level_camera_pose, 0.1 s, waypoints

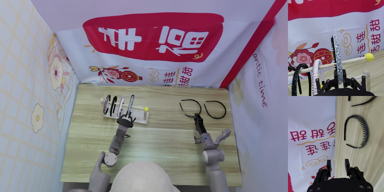R 291 1126 386, -11 44 89, 5 90 -44, 31. L -87 1064 388, 30 5 95, 94 14 -31, 9. Camera 1258, 0 91 42, 100 0 0
R573782347489544589505590456031 L478766347530505595594514469009

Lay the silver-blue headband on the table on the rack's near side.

L478761346530505595594514469000
